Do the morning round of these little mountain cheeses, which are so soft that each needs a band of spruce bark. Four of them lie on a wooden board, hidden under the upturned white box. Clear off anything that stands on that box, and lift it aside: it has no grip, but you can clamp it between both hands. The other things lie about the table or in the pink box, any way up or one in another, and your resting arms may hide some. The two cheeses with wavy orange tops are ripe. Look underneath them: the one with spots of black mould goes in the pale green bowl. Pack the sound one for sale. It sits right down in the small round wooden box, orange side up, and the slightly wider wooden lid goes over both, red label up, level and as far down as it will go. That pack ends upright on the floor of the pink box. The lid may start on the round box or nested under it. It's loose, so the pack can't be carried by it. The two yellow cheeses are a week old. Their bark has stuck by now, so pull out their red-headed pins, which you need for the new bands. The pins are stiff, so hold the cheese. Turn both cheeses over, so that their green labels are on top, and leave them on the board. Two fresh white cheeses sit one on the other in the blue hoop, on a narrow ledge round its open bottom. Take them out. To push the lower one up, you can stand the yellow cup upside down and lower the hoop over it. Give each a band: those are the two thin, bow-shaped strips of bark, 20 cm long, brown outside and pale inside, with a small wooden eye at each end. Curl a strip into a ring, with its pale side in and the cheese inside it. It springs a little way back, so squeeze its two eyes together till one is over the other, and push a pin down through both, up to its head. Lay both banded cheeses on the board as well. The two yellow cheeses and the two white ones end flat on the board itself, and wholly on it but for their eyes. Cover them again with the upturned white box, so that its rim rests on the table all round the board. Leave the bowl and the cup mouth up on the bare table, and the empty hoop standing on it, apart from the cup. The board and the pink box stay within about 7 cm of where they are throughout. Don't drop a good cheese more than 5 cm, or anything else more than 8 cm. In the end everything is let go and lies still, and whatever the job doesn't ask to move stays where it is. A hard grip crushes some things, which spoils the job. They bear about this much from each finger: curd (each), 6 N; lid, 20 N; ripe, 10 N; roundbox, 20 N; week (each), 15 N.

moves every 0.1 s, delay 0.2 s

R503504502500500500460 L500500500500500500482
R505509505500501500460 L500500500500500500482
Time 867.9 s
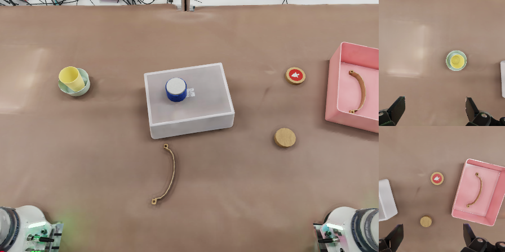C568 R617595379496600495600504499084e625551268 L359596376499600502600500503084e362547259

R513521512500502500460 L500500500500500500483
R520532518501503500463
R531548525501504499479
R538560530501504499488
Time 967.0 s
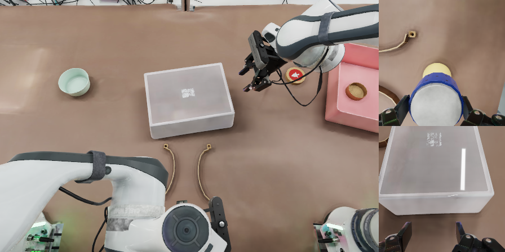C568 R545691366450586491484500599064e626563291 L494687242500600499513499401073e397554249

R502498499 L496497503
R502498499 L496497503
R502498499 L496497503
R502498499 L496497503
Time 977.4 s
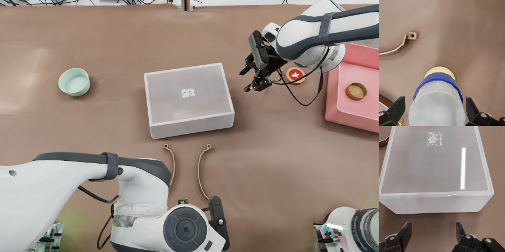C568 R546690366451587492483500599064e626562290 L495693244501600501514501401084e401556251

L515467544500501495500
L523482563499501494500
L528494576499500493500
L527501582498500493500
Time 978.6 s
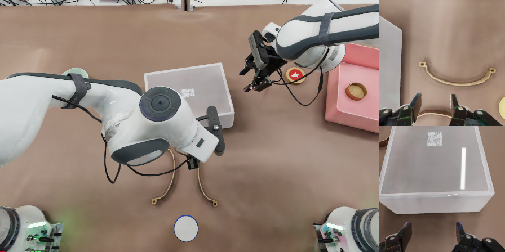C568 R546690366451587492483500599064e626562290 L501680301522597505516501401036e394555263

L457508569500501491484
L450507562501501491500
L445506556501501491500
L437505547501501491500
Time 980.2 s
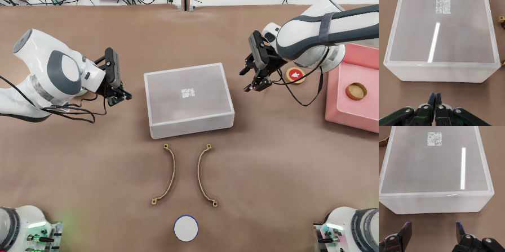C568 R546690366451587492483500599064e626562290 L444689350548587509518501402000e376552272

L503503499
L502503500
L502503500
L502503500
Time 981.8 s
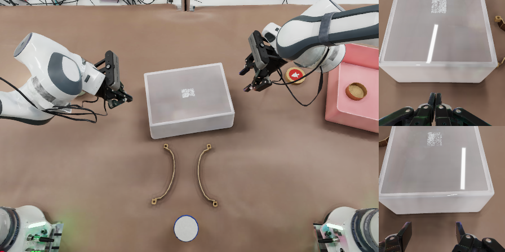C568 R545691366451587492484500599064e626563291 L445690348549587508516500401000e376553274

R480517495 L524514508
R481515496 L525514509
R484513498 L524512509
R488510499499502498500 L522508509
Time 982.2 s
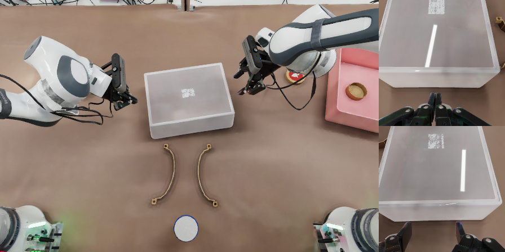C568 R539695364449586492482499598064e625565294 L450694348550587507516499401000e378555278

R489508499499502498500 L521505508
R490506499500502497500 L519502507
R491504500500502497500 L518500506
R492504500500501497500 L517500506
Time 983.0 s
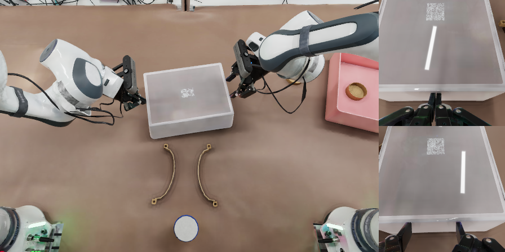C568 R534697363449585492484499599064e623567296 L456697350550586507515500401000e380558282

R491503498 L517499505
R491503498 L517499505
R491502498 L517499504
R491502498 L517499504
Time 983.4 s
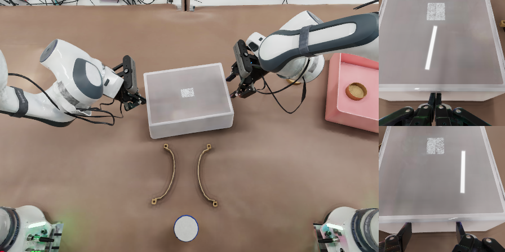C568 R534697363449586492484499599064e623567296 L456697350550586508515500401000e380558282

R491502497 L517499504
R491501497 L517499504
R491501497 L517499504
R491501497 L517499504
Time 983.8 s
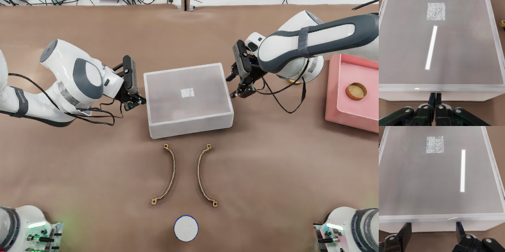C568 R534697363450586492484499599064e622567296 L456697350550586508515500401000e380558282

R491501497 L517499504
R491501497 L517499504
R491501497 L517499504
R491501497 L517499504
R491501497 L517499504
R491501497 L517499504
R491501497 L517499504
R490497496 L518494504
R490493496 L518489503
R489479494 L519474502
R488466493 L521459501
R486448490 L523438498
R485432487 L526421493
R485440485 L525431490
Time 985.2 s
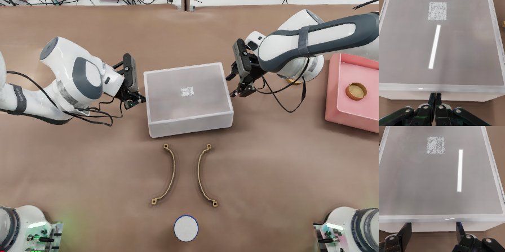C568 R534694364450586493484499599064e622565293 L456693352548587509517500401000e380556279

R482438489 L525432499500502499500
R479439493497501501500 L525437510
R479451507497503502500 L524453526499503499500
R479463520497504502500 L525465539499503498500
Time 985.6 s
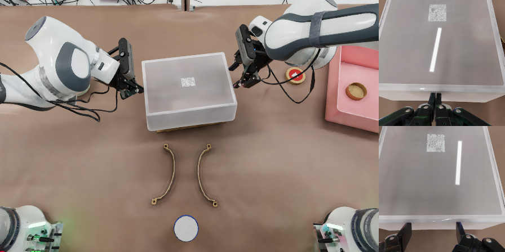C568 R534681365452588494484498599064e621560286 L456679353548587508516501401000e377552271

R480476526497504502500 L527476545499503498500
R482486533496503502500 L528485549499502498500
R481493538496503502500 L528491552498502498500
R480497539496503502500 L527493551498502498500
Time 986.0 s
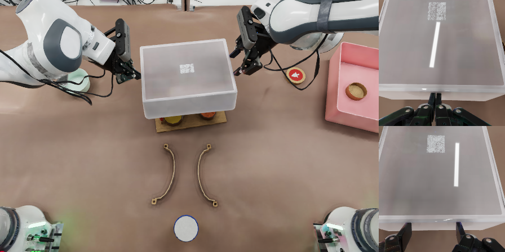C568 R534671373452588497487497599064e621559285 L456671363548587508512502401000e376553273

R479499542496503502500 L525493553498502498500
R478498543496504502500 L525492553498503499500
R478497542497504502500 L525491551498503499500
R478495543497504502500 L525490551499503499500
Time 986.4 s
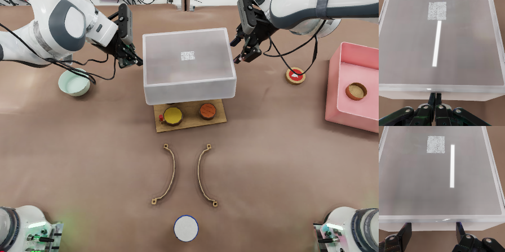C568 R535671385452588497489498599064e621565293 L456671377549587506510501400000e377558283

R479494544497504502500 L525491552
R479494543497504502500 L525491549499502499500
R479494545497504502500 L525492550
R479494546498504502500 L524492551498502499500
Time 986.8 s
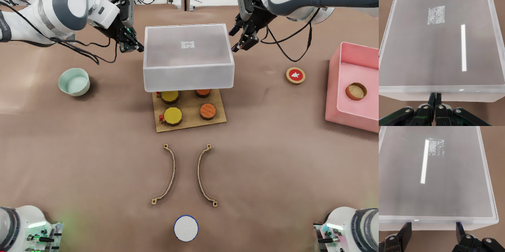C568 R534672396451587498492498600064e621571300 L456671390549587505507501400000e378563291

R489498545498503499500 L516496551
R499502547498503498500 L508501554499502503500
R504504549498504498500 L502503556499502503500
R505504548498504498500 L500504555499501504500
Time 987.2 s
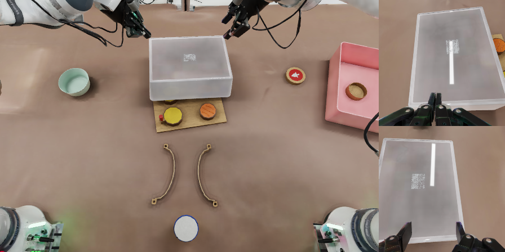C568 R528670409448585499495499600064e617580308 L462668402553585502504501400000e380572300

R505515543499503497500 L499511555499501504500
R504525537499503497500 L499518554499501504500
R503529530499502497500 L500521548499500504500
R504534521499502497500 L501532536500499504500
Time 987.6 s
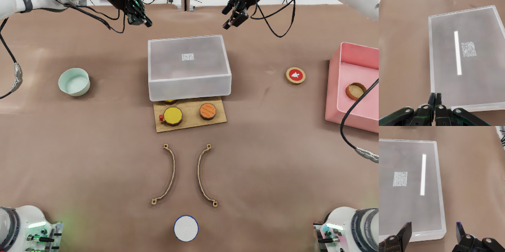C568 R529672421448585500498499600064e614591314 L461669416553585500500500400000e382584310

R505536514499501497500 L501541525500498505500
R506529508 L502538515500499505500
R507526506 L502535509501499505500
R507524507 L502532508502500505500
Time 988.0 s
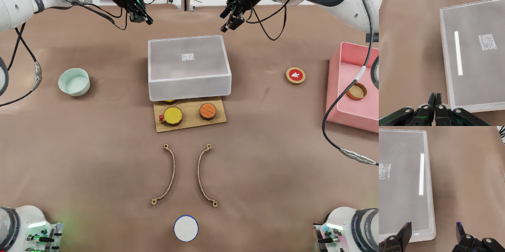C568 R528683426448585499500501600064e611601318 L461678425554584499500499400000e383598317

R507521507 L501528508502500505500
R508521508502499498500 L500526507502500505500
R509520508502499498500 L499524508503500505500
R509519508502499498500 L498523508503500505500
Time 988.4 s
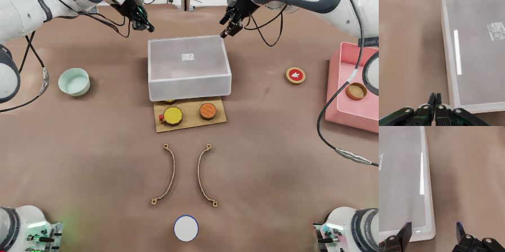C568 R529690426448585499500502600064e611606320 L460688426554584498500497400000e384604319

R509518507502499497500 L498519508503501505500
R509521506502499497500 L498515508503501505500
R500500500500500500500 L500500500500500500500
L500500500
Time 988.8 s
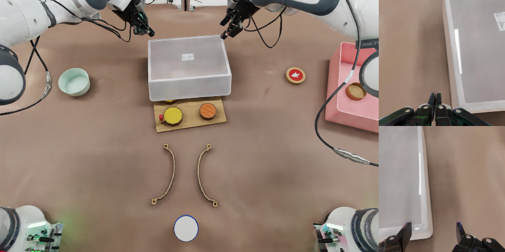C568 R530692427448585499501502600064e611608320 L460694426554584498501497400000e384608320

L501498500
L501499499
L502499498
L503500497
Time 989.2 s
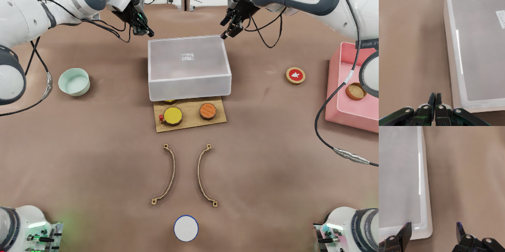C568 R530692428448585499501501600064e611608320 L459695427554584498501497400000e384609320

L503500497
R501497501 L502497498
R502494502 L501494500
R505486505 L498486502
R508478508 L495478505
R522474504500499500460 L482474501
R535473499499497499460 L469472496500500503500
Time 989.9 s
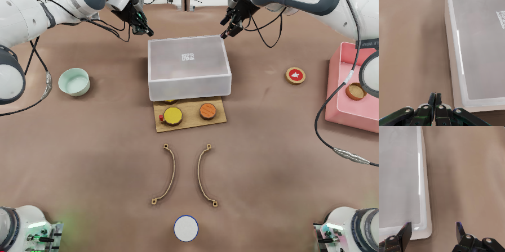C568 R530691429448585500501501600064e611608320 L458694428555584499502497400000e382608320

R541479480499496499460 L466477478500499504500
R543483463498494498460 L468482458499498504500
R535490443498493498467 L479488440499498504500
R527495431499494498475 L487492428499498505500
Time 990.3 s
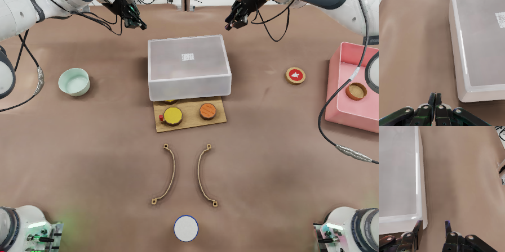C568 R536687430448585501500499600028e614605319 L451688430555584501503499400000e380602319

R522499426499494497486 L491495422500498506500
R521501424499495497500 L491496421500498506500
R522501432499496497500 L489497424501498506500
R523500441500497497500 L487497428501498505500
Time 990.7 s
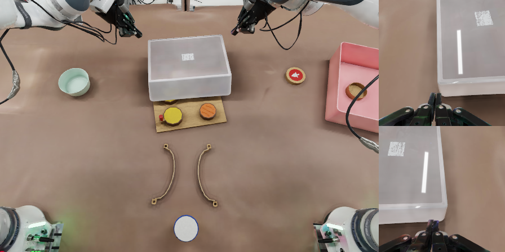C568 R540686417447585497494500600000e621591315 L449686415554584502506499400000e376585312

R522498455500498497500 L486496438501498505500
R519497465 L486496446501498504500
R516495476 L487495460501498504500
R513494483 L489495470501498503500
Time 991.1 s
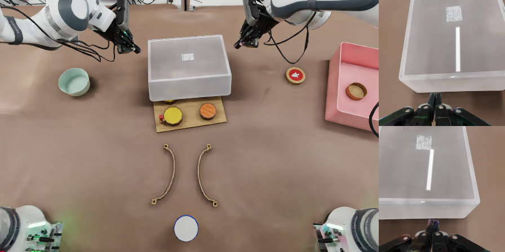C568 R542688404449586495491500600000e625582309 L449687398552586503507499400000e375572303

R512494488 L491495481
R511494490 L493495489
R511494491 L495495493
R511493491 L496495495
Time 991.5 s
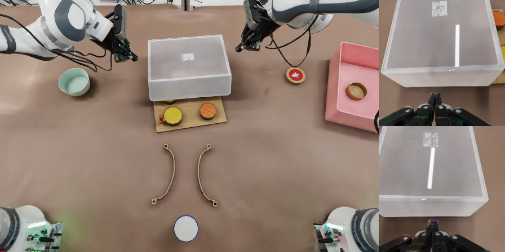C568 R543688401450586495491500600000e625579308 L447687390550587503509499400000e374567298

R511493491 L496495496
R510494491 L497494496
R508495491 L497494496
R506496492 L497494496
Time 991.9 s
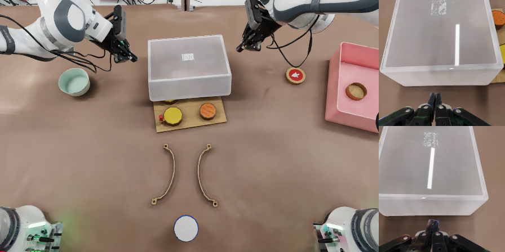C568 R544688401450586495491500600000e625579307 L446687390550587504509499400000e374567297

R506496492 L497494496
R506496493 L497494496
R506496493 L497495495
R506496493 L497496496
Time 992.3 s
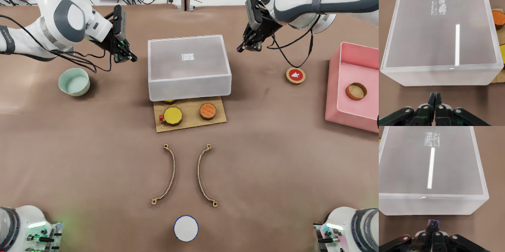C568 R545687400450586495491500600000e626578307 L446687390550587504509499400000e374567297

R506496493 L498498497
R506496493 L499499498
R506496494
R505497496
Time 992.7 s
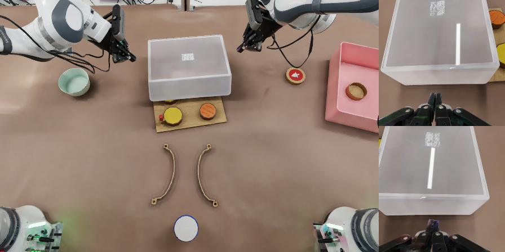C568 R545687400450586495491500600000e626578306 L446685388549587505509500400000e374565296

R503498498
hold
hold
R498501501
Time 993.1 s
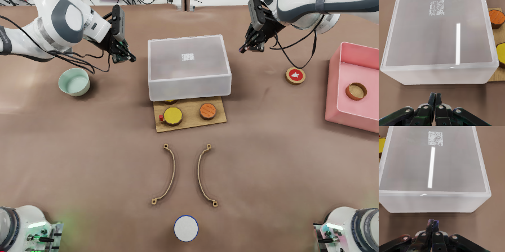C568 R546686398450587495491500600000e626576305 L445685388549587505509500400000e374565295

R498501501
R498501502
R498501502
R498501502
R498501502
R498501502
R498501502
R499501502
R499501502
R499501502
R499501502
R499501502
R499501502
R499501502
R499501502
R499501502
R499501502
R499501502
R499501502
R499501502
R499501502
R499501501
R499500501
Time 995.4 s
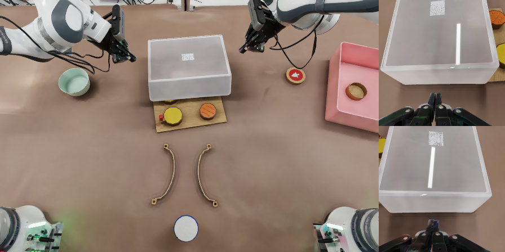C568 R546686398450587495491500600000e626576305 L445685388549587505509500400000e374565295

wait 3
R495502499 L504503501
R491505498 L507506502
R483512497 L515513503
R476517496 L522520505500501500500
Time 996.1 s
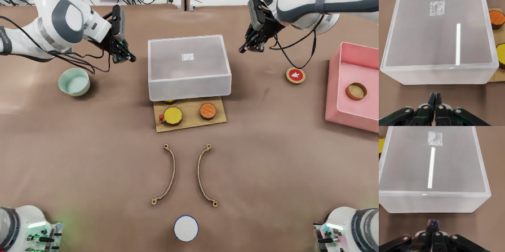C568 R546687398450586495491500600000e626577306 L446685388549587505509500400000e374565296

R474518496 L526523507
R475517497 L528524509
R478512498 L527519512
R481508499500502498500 L526514514
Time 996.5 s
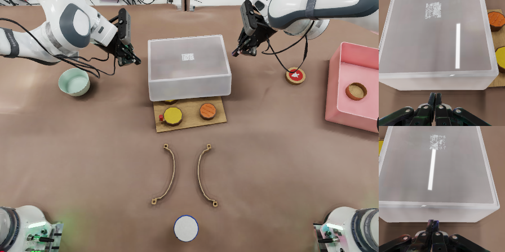C568 R539690397449586495489500599000e624579307 L451688386549587505509500400000e376566296

R486504500500502497500 L521510515
R488502500500502498500 L518507514
R488501499 L518506513
R489501498 L518506512
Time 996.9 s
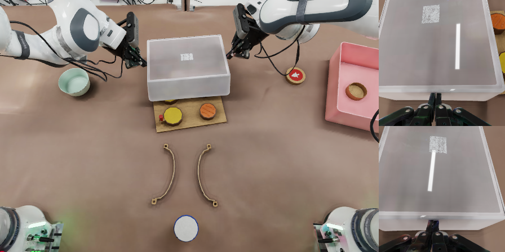C568 R535693396449586495490500599000e622581309 L455691387549587504509500400000e378569298

R488497497 L519501511
R487492497 L520496511
R486480495 L521483509
R485468493 L523470507
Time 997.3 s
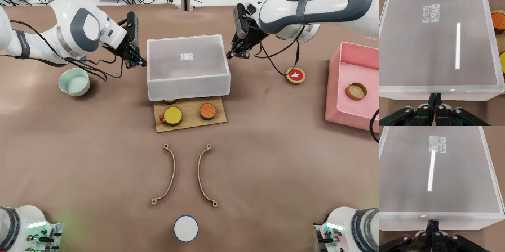C568 R535693397449586495490500599000e622581309 L455691387548588505510500400000e378569298

R483455490 L524457505
R482446485 L526446502
R480442487 L526445509500503498500
R478442492497501499500 L527448517500503498500
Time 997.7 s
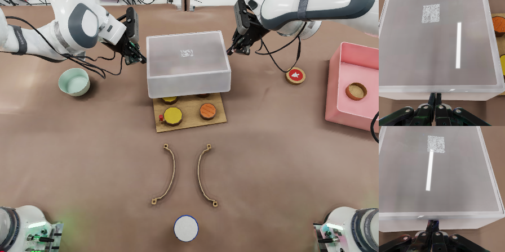C568 R535686399449586497491498600000e621578307 L455684388548588505510500401000e378567296

R478455505497502499500 L526463531500504498500
R477469518497502500500 L526477542500504498500
R477482528498503500500 L527490551499504498500
R477493535498503500500 L527499557499504498500
